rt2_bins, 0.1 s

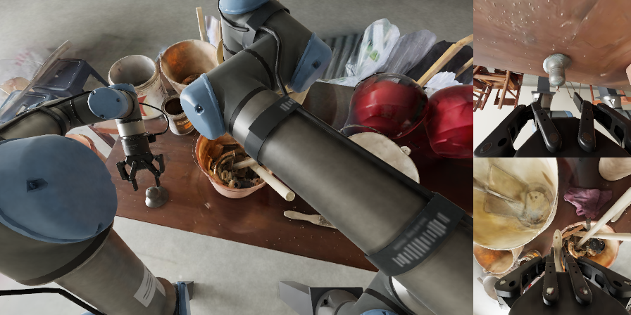R 554 -12 311, 16 0 -99, -94 -32 -15, 17. L 377 291 96, -77 -15 -62, 20 -98 -1, 67. Camera 151 1 790, 43 -1 -90, 0 -100 0

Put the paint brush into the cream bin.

0 154 121 133 138 130 101 254 128 128 128 128 128 128 60
